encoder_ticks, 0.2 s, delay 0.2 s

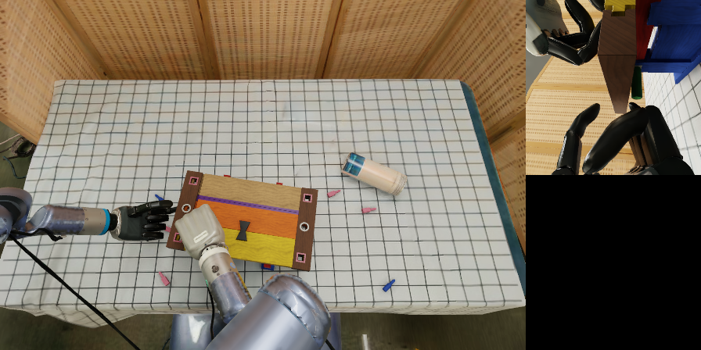R joints 133 -97 -8 -105 21 70 -19, 324 128 148, -23 43 -87, 86 51 3, 4, tips -18 102 100, -39 111 130, -40 85 90, -52 87 72, -66 87 59. L joints -70 -76 36 -58 126 56 -208, 407 189 145, 61 -79 9, 6 -6 -100, 39, tips 17 94 114, 40 127 138, 33 85 81, 45 87 64, 61 89 53. Camera 204 -32 850, 37 1 -93, 1 -100 -1
3565,942,1961,849,2285,2845,1836,4,-18,102,100,-39,111,130,-40,85,90,-52,87,72,-66,87,59,1250,1182,2459,1390,3476,2688,-316,39,17,94,114,40,127,138,33,85,81,45,87,64,61,89,53

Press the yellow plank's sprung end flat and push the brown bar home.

3565,944,1962,846,2286,2838,1835,4,-18,102,100,-39,111,130,-40,85,90,-52,87,72,-66,87,59,1258,1177,2470,1411,3485,2698,-325,44,17,94,113,40,126,138,33,85,81,45,87,64,61,89,53
